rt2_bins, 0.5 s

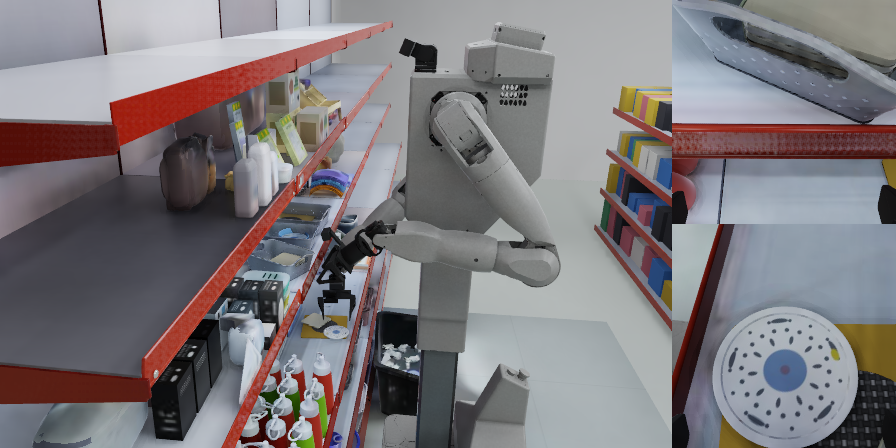R 362 -49 45, -8 74 -67, 99 10 -1, 89. L 365 234 345, 77 -4 -63, -3 -100 2, 89. Camera 121 1789 1073, 12 -93 -34, -99 -13 0

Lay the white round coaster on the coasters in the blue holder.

0 126 133 116 128 131 129 2 128 128 128 128 128 128 3
